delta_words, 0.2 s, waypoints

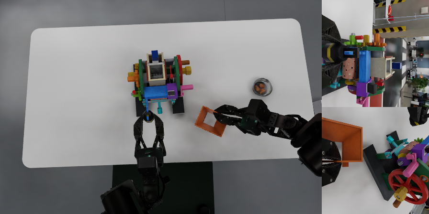R 197 777 109, -65 71 29, 42 2 91, 4. L -49 715 86, -7 34 94, 100 -1 8, 36. Camera 867, -1 99 17, 100 1 0

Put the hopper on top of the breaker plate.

R right 1 up 28 away 2 tipaway 0 close 4 L down 7 near 2 tipaway 2 tipleft 1 close 7
